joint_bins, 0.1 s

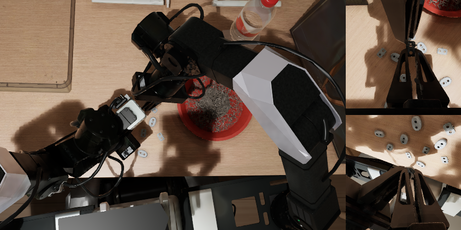R joints 38 124 -89 49 29 40, 251 -37 92, -32 44 -84, -13 -90 -42, 6. L joints -56 114 -35 -41 6 8, 231 -16 83, 39 -61 -69, -84 -54 0, 8. Camera 149 -19 850, 10 -9 -99, -14 -99 8

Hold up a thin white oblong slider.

132 131 117 138 122 119 12 131 123 130 132 123 132 7
